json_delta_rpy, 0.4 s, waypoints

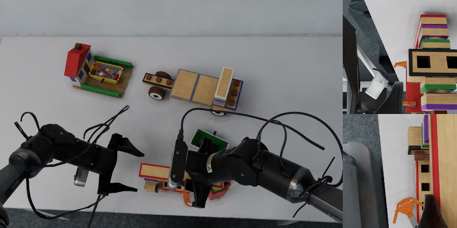R 163 3 150, 8 49 -87, 99 -14 1, 31. L 185 130 105, -9 -70 -71, 99 -14 1, 81. Camera 1 -6 849, 41 6 -91, 1 -100 -6

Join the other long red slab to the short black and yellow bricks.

{"right": {"position": {"x": 0.3, "y": 0.1, "z": -0.1}, "grip": 0.00}, "left": {"position": {"x": -5.7, "y": -28.1, "z": -29.9}, "rotation": {"roll": -0.1, "pitch": -0.2, "yaw": -0.2}}}
